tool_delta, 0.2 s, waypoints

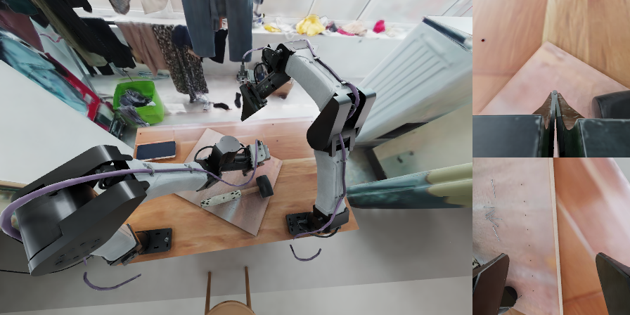R 66 440 378, -69 70 -14, 41 55 73, 87. L 126 489 182, 94 28 19, 19 3 -98, 1. Camera 565, 5 92 39, 100 -5 0

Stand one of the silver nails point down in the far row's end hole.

L503499509503515497499
